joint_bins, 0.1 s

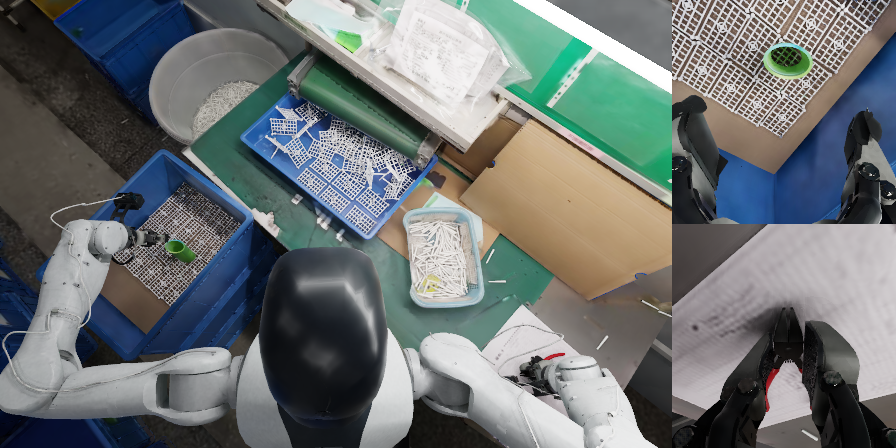R joints -46 58 -14 -121 -121 -16 -26, -41 -561 20, -1 0 -100, 99 16 -1, 20. L joints 70 5 -67 -96 -6 -3 -62, 385 524 95, 27 -2 -96, -8 -100 0, 91. Camera 69 -35 1124, 31 0 -95, -4 -100 -2

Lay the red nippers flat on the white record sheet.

128 128 128 128 128 128 128 20 128 128 128 128 128 128 128 194
